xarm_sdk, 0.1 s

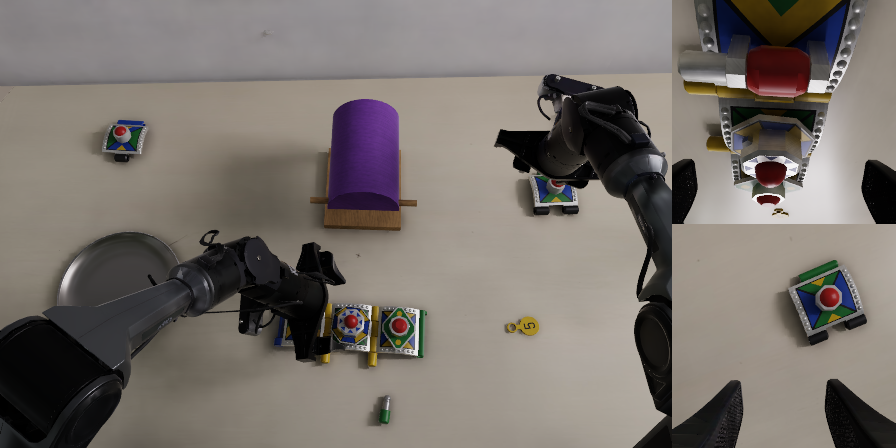R 431 -279 163, 28 -7 -96, -35 -94 -3, 48. L 243 25 69, -1 -50 -87, 100 -2 0, 94. Camera 10 -1 872, 43 3 -90, 1 -100 -3
right.set_servo_cartesian([430.9, -278.8, 162.5, -178.1, -16.7, -21.2])
right.set_gripper_position(407)
left.set_servo_cartesian([243.0, 24.7, 69.4, -179.7, 29.9, 89.3])
left.set_gripper_position(805)

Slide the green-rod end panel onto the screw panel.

right.set_servo_cartesian([449.4, -305.6, 138.1, -179.4, -18.9, -20.7])
right.set_gripper_position(408)
left.set_servo_cartesian([242.8, 24.4, 69.4, -179.7, 29.8, 89.3])
left.set_gripper_position(818)
